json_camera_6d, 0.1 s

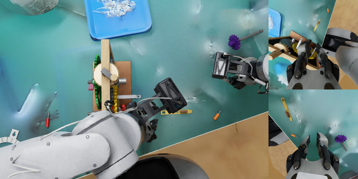R 283 -46 862, -43 6 90, 21 -97 16, 22. L 41 69 682, 36 -10 93, 54 83 -12, 15. Camera 946, 0 -18 -98
{"right": {"position": [0.283, -0.046, 0.862], "rotation": [-0.880, -0.255, -0.401, 0.207, -0.965, 0.158], "gripper": 0.022}, "left": {"position": [0.041, 0.069, 0.682], "rotation": [0.758, -0.544, -0.360, 0.541, 0.833, -0.119], "gripper": 0.015}}

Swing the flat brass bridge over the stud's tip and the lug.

{"right": {"position": [0.258, -0.027, 0.865], "rotation": [-0.899, -0.219, -0.379, 0.167, -0.972, 0.167], "gripper": 0.022}, "left": {"position": [0.020, 0.066, 0.669], "rotation": [0.713, -0.604, -0.356, 0.605, 0.787, -0.122], "gripper": 0.015}}
